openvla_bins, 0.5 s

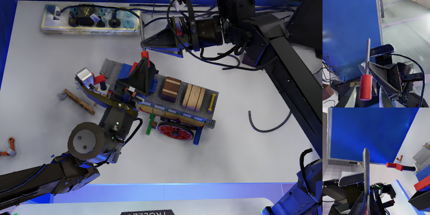R -27 -124 619, -98 15 16, 18 11 98, 5. L -36 -80 609, 37 -90 22, 20 -15 -97, 30. Camera 856, 6 -38 -92

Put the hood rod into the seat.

128 128 128 128 128 128 0 130 124 129 128 128 128 89
